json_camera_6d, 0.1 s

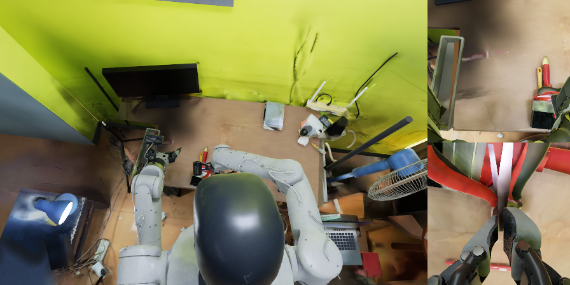R 7 135 1358, -13 29 95, -7 -96 28, 5. L -209 18 1139, 11 -57 81, 99 10 -7, 121. Camera 1359, -1 -34 -94
{"right": {"position": [0.007, 0.135, 1.358], "rotation": [-0.988, 0.033, -0.149, -0.074, -0.956, 0.282], "gripper": 0.005}, "left": {"position": [-0.209, 0.018, 1.139], "rotation": [0.041, -0.814, -0.579, 0.993, 0.099, -0.068], "gripper": 0.121}}

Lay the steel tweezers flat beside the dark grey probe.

{"right": {"position": [0.007, 0.133, 1.351], "rotation": [-0.988, 0.037, -0.148, -0.078, -0.957, 0.280], "gripper": 0.000}, "left": {"position": [-0.209, 0.018, 1.139], "rotation": [0.041, -0.814, -0.579, 0.993, 0.099, -0.069], "gripper": 0.121}}
